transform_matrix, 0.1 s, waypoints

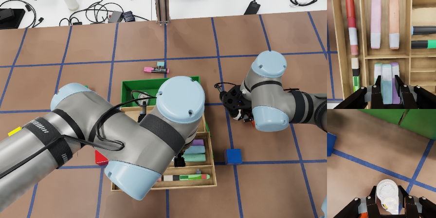R 501 -280 29, 0 0 -100, 92 39 0, 46. L 330 -40 187, 0 1 -100, 100 3 0, 30. Camera 183 -30 793, 41 4 -91, -1 -100 -5
right matrix: -0.387 0.922 0.003 0.501 0.922 0.387 0.000 -0.280 -0.001 0.003 -1.000 0.029; gripper: 0.046
left matrix: -0.026 1.000 -0.002 0.330 1.000 0.026 0.008 -0.040 0.008 -0.002 -1.000 0.187; gripper: 0.030

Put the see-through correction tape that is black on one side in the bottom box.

right matrix: -0.146 0.989 0.003 0.511 0.989 0.146 -0.001 -0.250 -0.002 0.003 -1.000 0.089; gripper: 0.006
left matrix: -0.131 0.991 0.001 0.351 0.991 0.131 0.000 0.029 0.000 0.001 -1.000 0.217
